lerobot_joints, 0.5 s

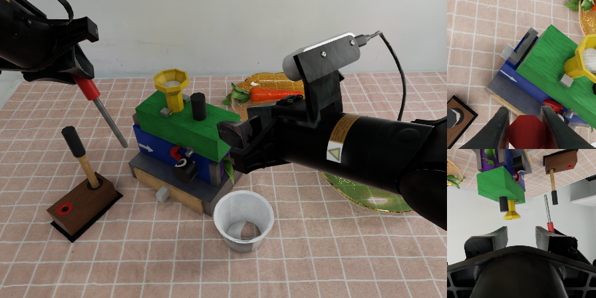R joints 44 76 -55 -8 4 15, 307 3 275, 67 64 -37, -66 75 10, 42. L joints -4 88 -95 -12 65 -9, 396 221 297, 55 -21 -81, 3 -96 28, 19. Camera 13 19 529, 70 1 -71, -1 -100 -3
{"right_j1.pos": 43.8, "right_j2.pos": 76.5, "right_j3.pos": -55.3, "right_j4.pos": -8.4, "right_j5.pos": 3.6, "right_j6.pos": 15.5, "right_grip.pos": 41, "left_j1.pos": -3.8, "left_j2.pos": 88.0, "left_j3.pos": -94.7, "left_j4.pos": -12.1, "left_j5.pos": 65.1, "left_j6.pos": -9.4, "left_grip.pos": 18}

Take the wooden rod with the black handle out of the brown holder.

{"right_j1.pos": 50.1, "right_j2.pos": 92.8, "right_j3.pos": -58.6, "right_j4.pos": 7.1, "right_j5.pos": -18.9, "right_j6.pos": -0.3, "right_grip.pos": 41, "left_j1.pos": 1.1, "left_j2.pos": 77.5, "left_j3.pos": -85.7, "left_j4.pos": -0.2, "left_j5.pos": 60.6, "left_j6.pos": -13.6, "left_grip.pos": 0}
